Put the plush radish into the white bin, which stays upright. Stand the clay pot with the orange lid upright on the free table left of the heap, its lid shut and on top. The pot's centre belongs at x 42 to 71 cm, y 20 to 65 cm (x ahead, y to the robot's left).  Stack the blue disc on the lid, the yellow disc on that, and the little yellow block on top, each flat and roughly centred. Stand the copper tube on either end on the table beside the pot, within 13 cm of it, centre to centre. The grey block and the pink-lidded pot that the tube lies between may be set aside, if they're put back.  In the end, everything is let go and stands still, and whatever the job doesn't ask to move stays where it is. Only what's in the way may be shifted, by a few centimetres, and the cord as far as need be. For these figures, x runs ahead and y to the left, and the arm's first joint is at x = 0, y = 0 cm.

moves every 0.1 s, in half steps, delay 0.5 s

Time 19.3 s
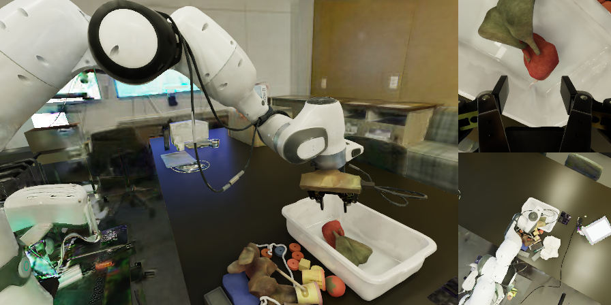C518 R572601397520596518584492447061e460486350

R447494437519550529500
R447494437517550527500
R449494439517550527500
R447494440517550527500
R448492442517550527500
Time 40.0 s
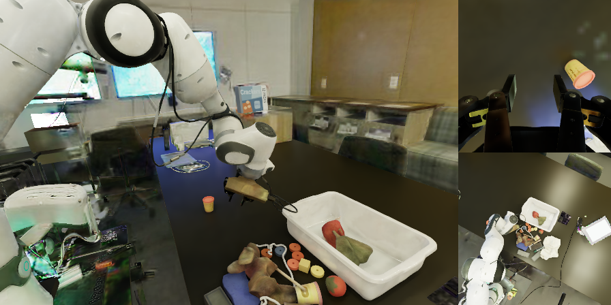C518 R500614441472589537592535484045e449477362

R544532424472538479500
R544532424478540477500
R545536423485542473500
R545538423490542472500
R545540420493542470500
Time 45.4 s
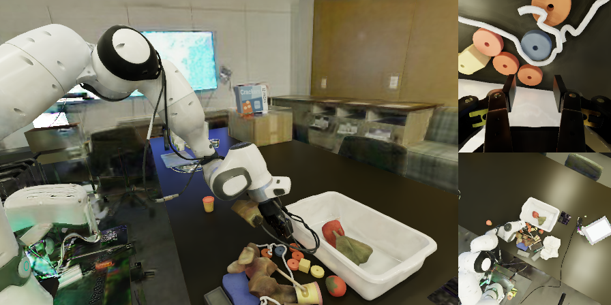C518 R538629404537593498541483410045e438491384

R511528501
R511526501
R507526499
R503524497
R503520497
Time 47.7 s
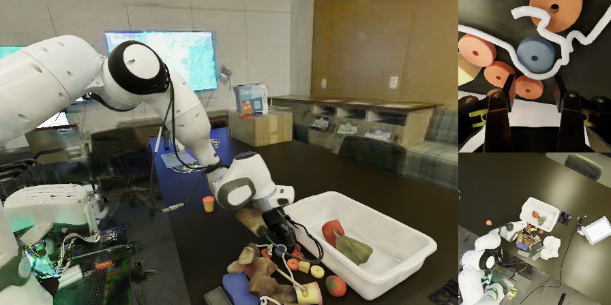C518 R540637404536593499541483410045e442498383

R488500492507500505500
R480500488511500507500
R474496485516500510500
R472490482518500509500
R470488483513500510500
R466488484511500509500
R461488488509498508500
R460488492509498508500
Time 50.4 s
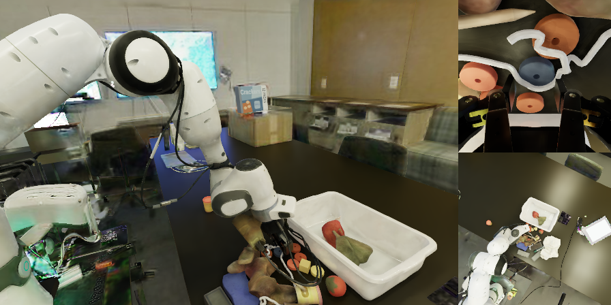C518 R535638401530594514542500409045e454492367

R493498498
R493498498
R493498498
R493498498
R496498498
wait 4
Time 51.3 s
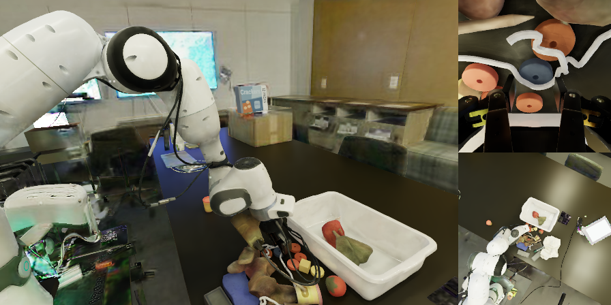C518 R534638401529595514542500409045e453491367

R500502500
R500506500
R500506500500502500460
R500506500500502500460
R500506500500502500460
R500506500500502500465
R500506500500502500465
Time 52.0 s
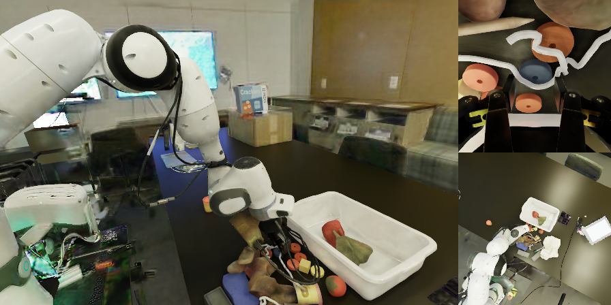C518 R534637401529595513543500410045e453490367

R500506500500502500465
R500506500
R500506500
R500506500
R500506500
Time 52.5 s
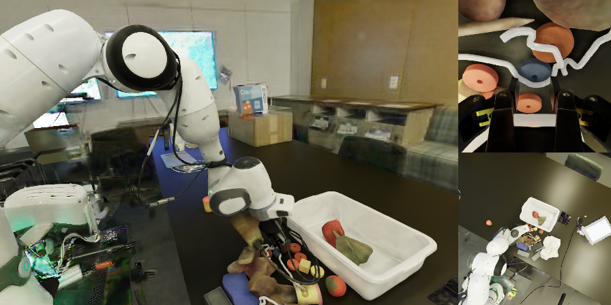C518 R534637401529595513543500410036e453490367

R500506500
R500506500
R500506500
R500506500
R500506500
R500506500
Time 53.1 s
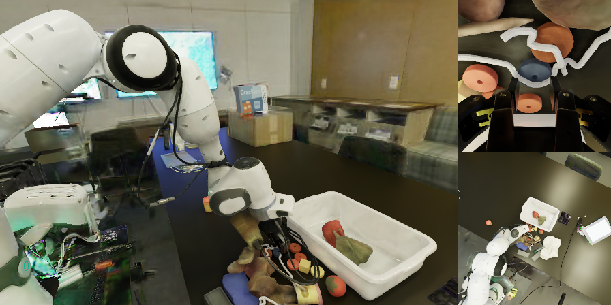C518 R534637401529595513542500409036e453490367

R500506500
R500504500
R500504500
R500504500
R500504500
R500504500
R500504500
R501504502
R503502503
R511498509
R518492519
R521482532
R525470542
R521456553
R515442558
R512442552
R510444544
R511452525
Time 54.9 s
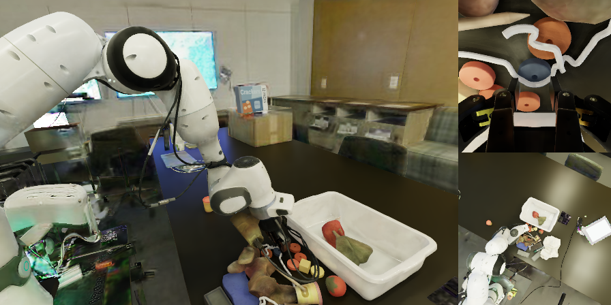C518 R534637403530595512542499409036e452491370

R510460512
R508466504
R508470501
R507470502
R507470505
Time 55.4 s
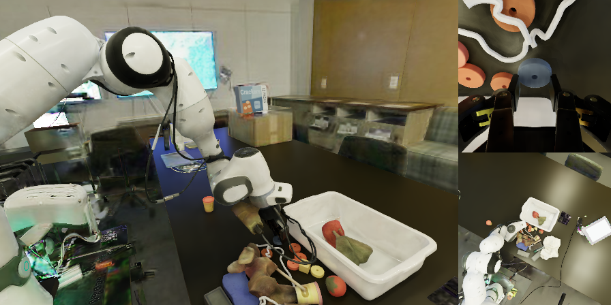C518 R536633412531594512542498409036e448491374

R505470506
R505470506
R505470506
R505470506
R505470506
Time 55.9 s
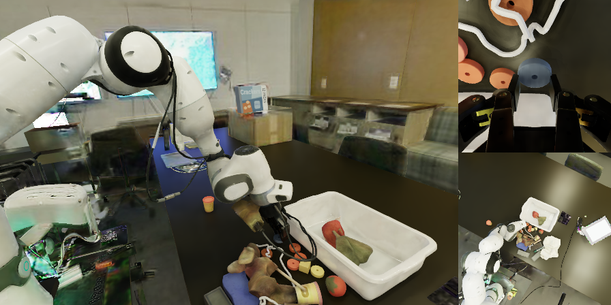C518 R536632411531594512542498409036e447490375

R504472505
R503478503
R500488500
R497496497
R496502495
R496502495
R498502494
R498502494
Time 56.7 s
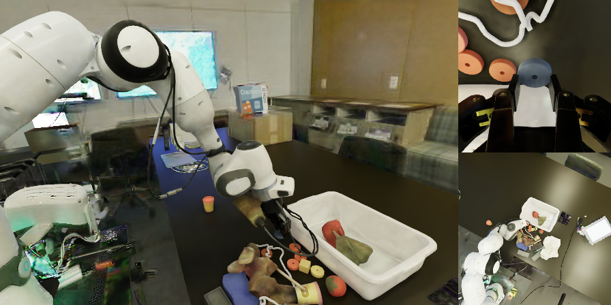C518 R537628413530595513542499409036e447488374

R498502494
R496502495
R496502495
R496502495
R496502495
R485496497
R473492502
R449478514501496502490
R428462526
R432460528502494499490
R425454532503494497490
R422454531502496496490
R415454532502496496490
R413456542500496497490
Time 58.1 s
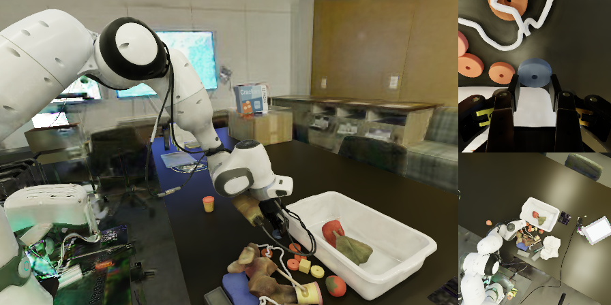C518 R533628414528595513543500410036e445486375

R414460546500494497490
R421462548500494494490
R427470553500494494490
R433476557500496494490
R435482562500496494490
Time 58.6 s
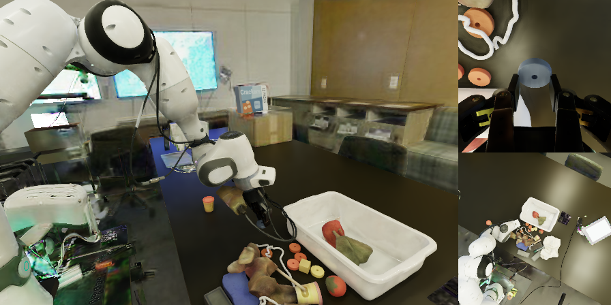C518 R521622420527595515546501411036e438479377

R455486543
R455488546500496497490
R455490549
R447488558500496497490
R456490547
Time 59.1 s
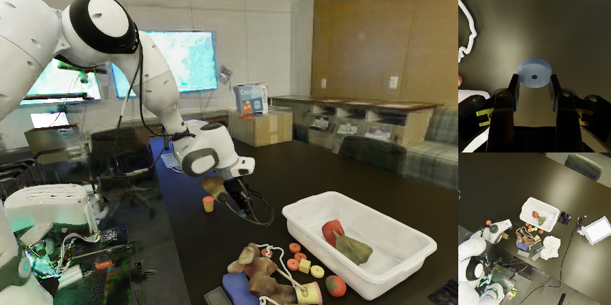C518 R506617432526595516551501414036e428474381

R453492555500496497490
R452492558500494500490
R447492565500494500490
R463494555
R461494559500496497490
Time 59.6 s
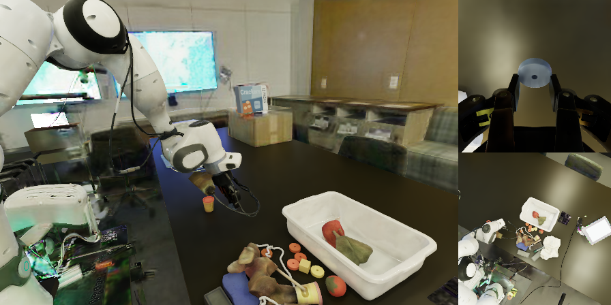C518 R496616442527595517553500415036e420474385

R459496563500494497490
R452496574500494497490
R465500561500494497490
R466508562499494496490
R472514557499496496490
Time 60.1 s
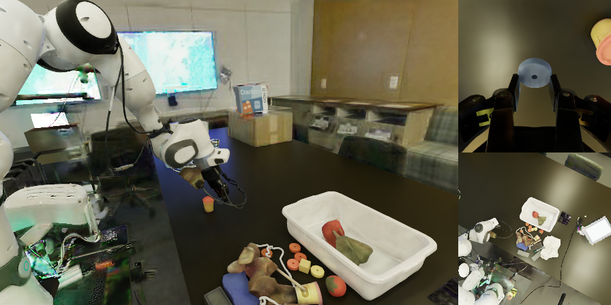C518 R485615452525595518556501417036e411473388

R475516557499496496490
R477516553499496496490
R485520547499496496490
R492522540499496496490
R497524534499496496490
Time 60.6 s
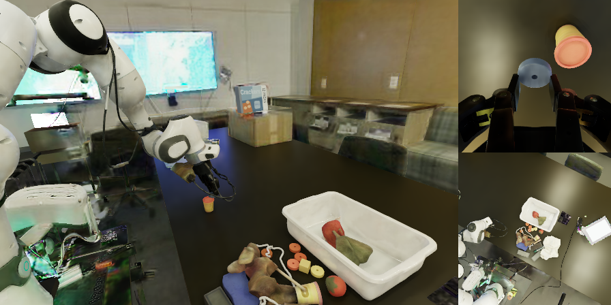C518 R476613461524595519559502419036e405474390

R500522531
R500522528
R501518526
R501520520
R503522516
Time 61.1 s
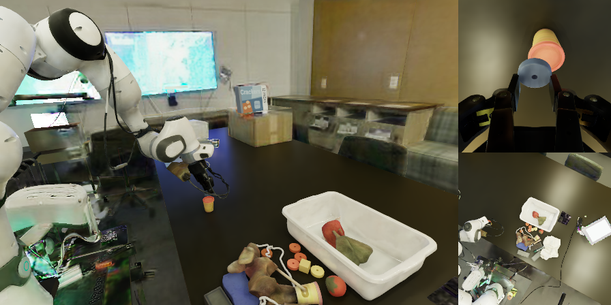C518 R471615468524595520560502420036e401477393

R503524513
R503520513
R504516515
R503512516
R504508517
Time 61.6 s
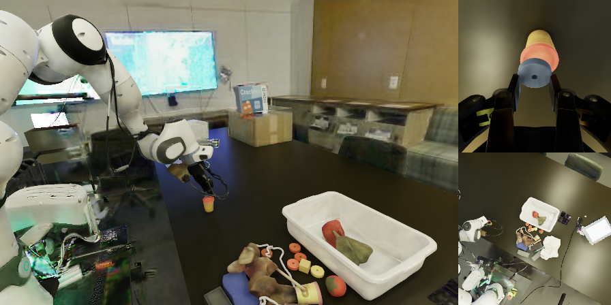C518 R470617470524595520561501421036e401479394

R504508517
R504508517
R503508516
R503508516
R503508513
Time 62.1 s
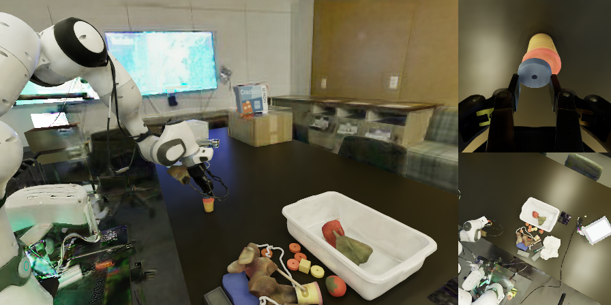C518 R470619470524595519561500421036e401480395

R503508513
R502508512
R502506512
R502506512
R502506512
R502506512
R502506512
R502506509
R502506509
R502504506
R502502506
R501500504
R501500504
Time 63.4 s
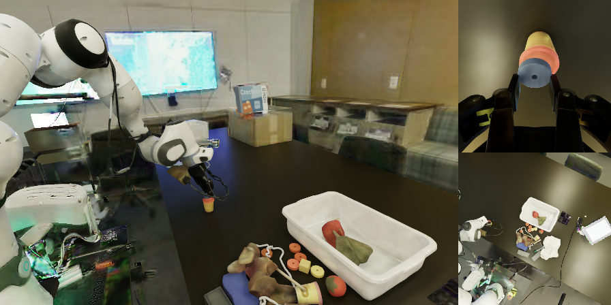C518 R470619471524595519561500421036e401481395

R501500504
R501500504
R501500504
hold
hold
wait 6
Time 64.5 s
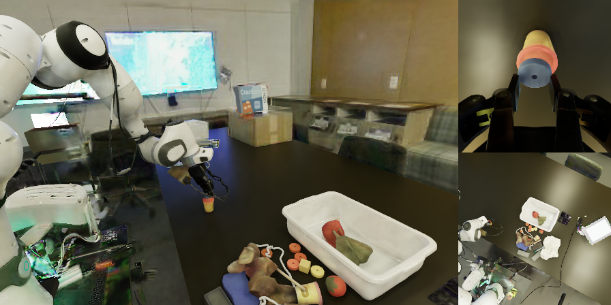C518 R470619471525595519561500421036e401482396

R503504503
R504508507
R504514505
R503518503
R503520500
R503518497
R502516496
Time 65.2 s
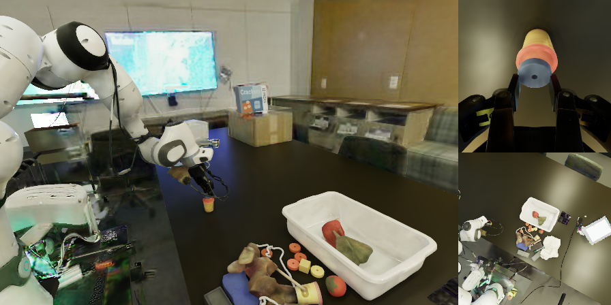C518 R470620472526595520561500421036e401482396

R502510496
R503504497
R502504499
R502504499
R502504499
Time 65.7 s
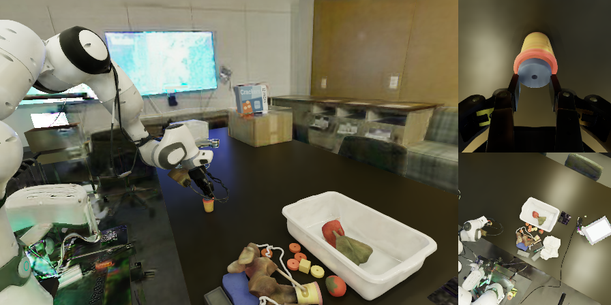C518 R470623472526595519562499421036e401484397

R502504499
R502504499
R502504499
R500504497
R499504496
R499504496
R496504495
R496504495
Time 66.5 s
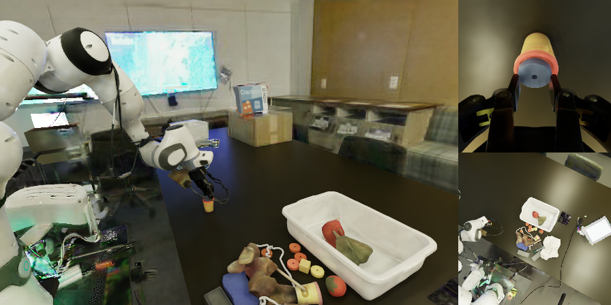C518 R470623472526594520561500421036e401485397

R496504495498498501529
R496504495498498501529
R496504495498498501529
R499500496497498500521
R502496499499498498512
R502494499
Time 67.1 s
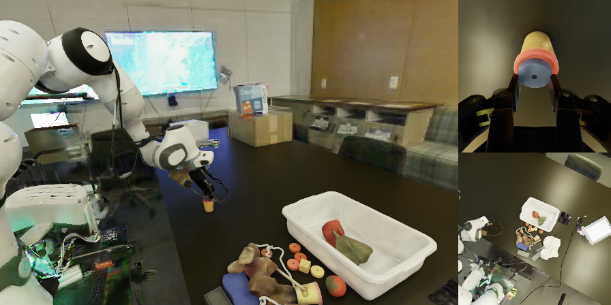C518 R471623472526595520561500421036e402485397

R502494499
R502494499
R502494499
R502494499
R502494499
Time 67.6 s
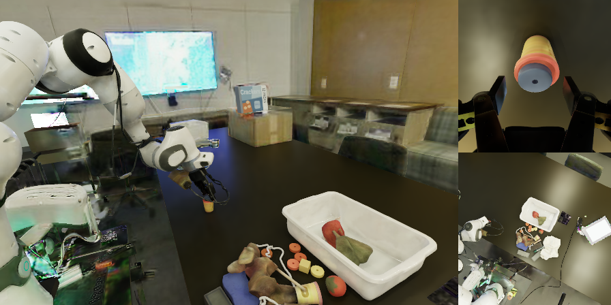C518 R470624472525595520561500421065e402485397

R502494499
R502494499
R499484496
R495472491
R501454483
R505438472
R523436449500496503492
R535440429500494503492
R529456432498494504494
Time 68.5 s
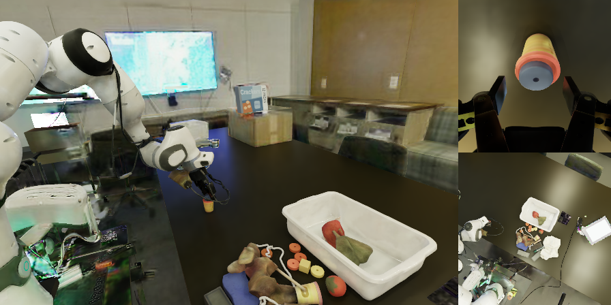C518 R471623472526595520562500421065e402485397

R534472425501494504500
R534484425501492504500
R537492422503492503500
R543492417503490503500
R544492416503490503500
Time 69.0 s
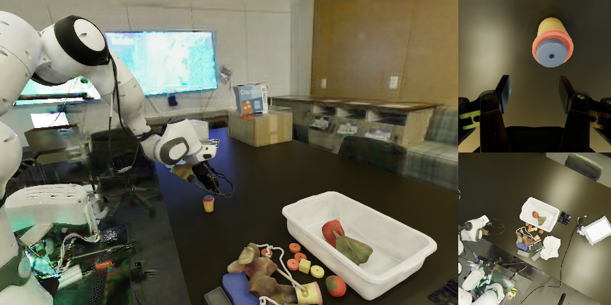C518 R478614467528594521563498423057e404479393

R543490417503490503500
R543486417504490502500
R541486418504490502500
R540486420504488502500
R543486420503488500500
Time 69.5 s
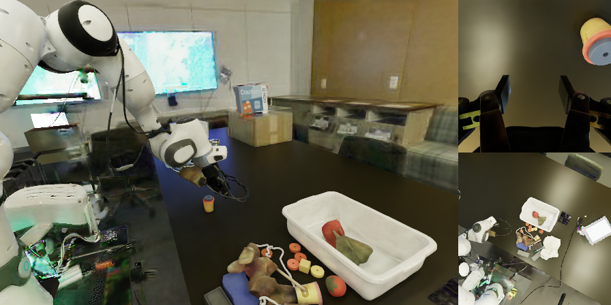C518 R488614453527594522567499425057e415474387

R544486422503488500500
R544486422503490500500
R542488423503490500500
R542488423504490499500
R544488424504490499500
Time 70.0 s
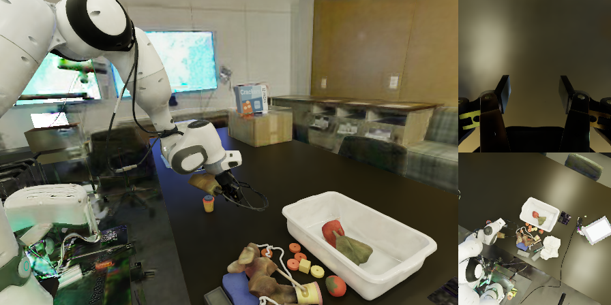C518 R499614438525594524571499429057e430471377

R544488424504490499500
R546488425504490499500
R548488426504490499500
R546490427504490499500
R547492429503488500500
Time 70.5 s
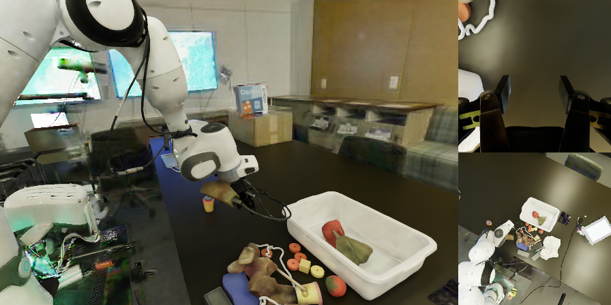C518 R510614425525593526574499433057e441470365

R546496430503488500500
R547500432504488502500
R548502433504490502500
R553504435504490502500
R558510438504490502500
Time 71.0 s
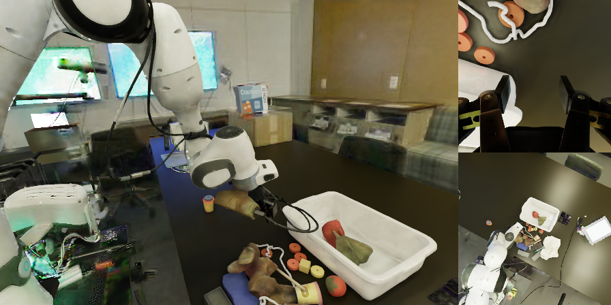C518 R522613408525592529578499437057e450470349

R561516441504490502500
R559520446504492502500
R556534455505494503500
R553542466505494503500e537556448
R547546479505496503500
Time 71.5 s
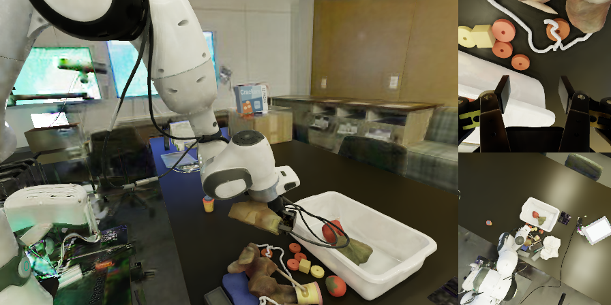C518 R532613392524592531581498442057e455471336

R536538490
R530536501
R523532509
R520528512
R519524510
